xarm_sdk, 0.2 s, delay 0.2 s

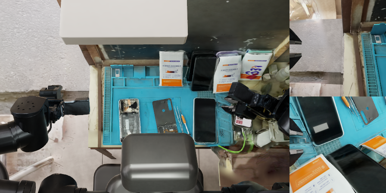R 310 -271 38, 22 49 -85, 92 -40 0, 24. L 341 311 107, 51 0 -86, -86 0 -51, 16. Camera 57 22 1302, 22 0 -98, 0 -100 0
right.set_servo_cartesian([309.8, -271.5, 37.5, 179.7, -32.2, 66.5])
right.set_gripper_position(192)
left.set_servo_cartesian([340.8, 310.5, 107.4, -149.4, -0.1, -90.2])
left.set_gripper_position(125)

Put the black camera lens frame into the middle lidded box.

right.set_servo_cartesian([309.5, -265.7, 28.2, 180.4, -32.2, 66.7])
right.set_gripper_position(202)
left.set_servo_cartesian([340.7, 310.5, 107.2, -149.4, -0.1, -90.1])
left.set_gripper_position(132)
